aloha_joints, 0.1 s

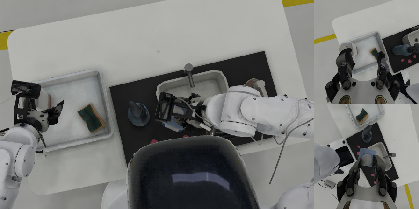R joints -23 -32 20 -137 -17 7 66, 288 -58 295, 19 50 -84, 94 -35 -1, 32. L joints 110 -31 -97 -128 32 10 -46, 381 303 237, 63 -24 -74, -29 -95 6, 70. Camera 160 20 1348, 15 -2 -99, -16 -99 0
[1.919, -0.546, -1.693, -2.228, 0.551, 0.173, -0.795, 0.58, -0.407, -0.561, 0.342, -2.384, -0.303, 0.117, 1.155, 0.27]

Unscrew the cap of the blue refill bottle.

[1.977, -0.584, -1.672, -2.277, 0.605, 0.147, -0.707, 0.64, -0.399, -0.514, 0.373, -2.405, -0.284, 0.188, 1.157, 0.00]
